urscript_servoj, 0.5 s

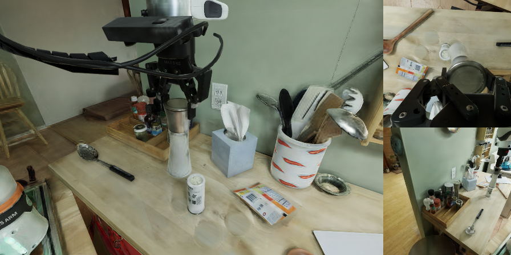R joints -9 -19 -22 -124 -6 107 -46, 389 -254 307, -2 0 -100, -29 96 1, 65. Camera 178 -556 478, 55 67 -50, 77 -64 -2
servoj([-0.1579, -0.3311, -0.3818, -2.1704, -0.1034, 1.8683, -0.8008])
rq_move(68)

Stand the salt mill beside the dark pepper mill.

servoj([-0.1096, -0.3814, -0.2789, -2.2449, -0.0928, 1.8973, -0.6354])
rq_move(184)
